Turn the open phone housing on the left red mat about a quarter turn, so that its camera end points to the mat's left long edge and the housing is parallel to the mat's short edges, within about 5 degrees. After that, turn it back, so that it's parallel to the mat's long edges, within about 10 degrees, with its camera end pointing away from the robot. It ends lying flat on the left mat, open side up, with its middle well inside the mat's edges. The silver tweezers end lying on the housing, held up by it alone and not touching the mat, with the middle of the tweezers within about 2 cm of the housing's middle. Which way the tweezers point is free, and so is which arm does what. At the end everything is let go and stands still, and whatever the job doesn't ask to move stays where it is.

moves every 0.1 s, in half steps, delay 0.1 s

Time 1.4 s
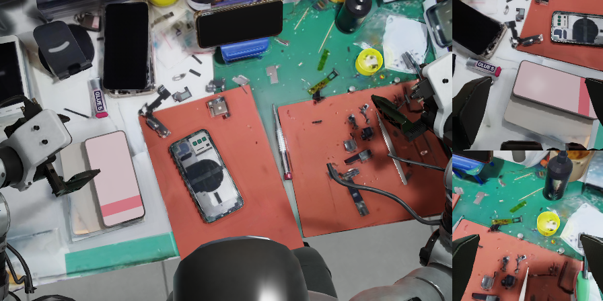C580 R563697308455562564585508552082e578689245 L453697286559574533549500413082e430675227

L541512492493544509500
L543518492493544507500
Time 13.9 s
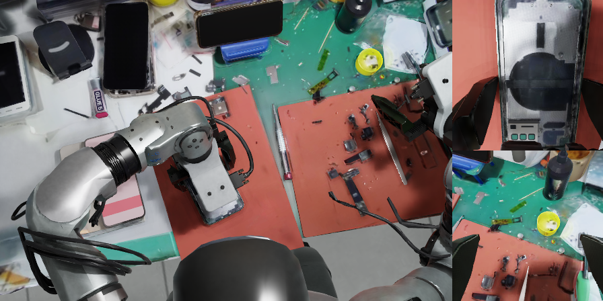C580 R563697308455562564585508552082e578689245 L495727276511595472408499460070e455668262

L501508508502526498490
L504504504502514498490
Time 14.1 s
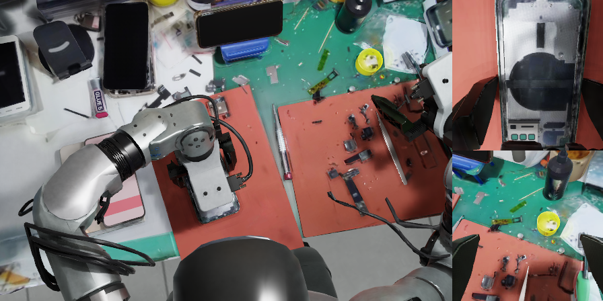C580 R563697308455562564585508552082e578689245 L494728277508595472405499469070e456668263

L502504502502506500490
L504504500
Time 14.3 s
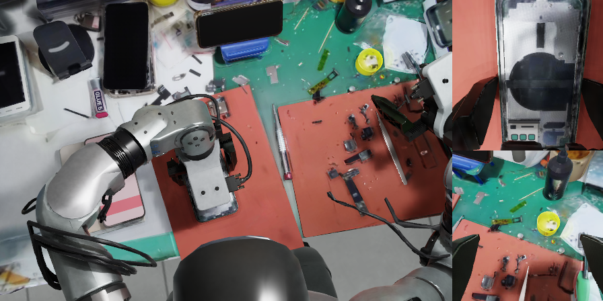C580 R563697308455562564585508552082e578689245 L494728277508596471404500473070e457668263

L504502502
L504502502
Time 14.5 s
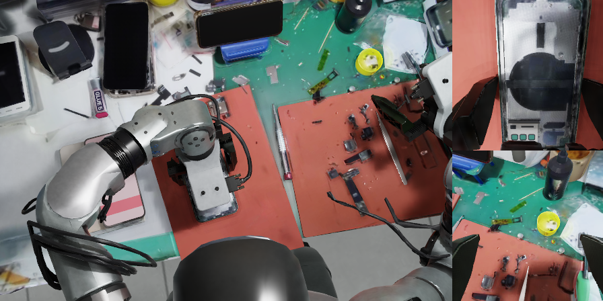C580 R563697308455562564585508552082e578689245 L494728277508596472404500473070e457668263

L504502502
L504502502
L504502500
L504502500
L504502500
L504502502
L504502502
L504502502
R500500498 L504502502500502500514
L504502500500502500513
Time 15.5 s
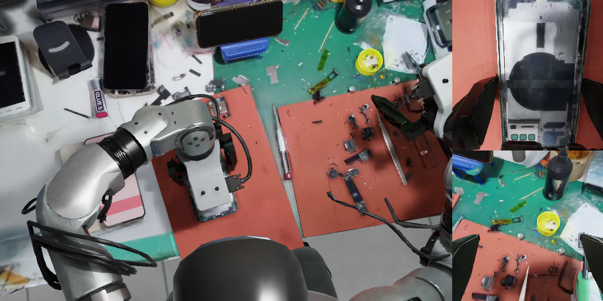C580 R563697308455562564585508552082e578689245 L494728277508596472404500473071e457669263

R503502492498502498500 L502492502500502500509
R503502488 L498480500
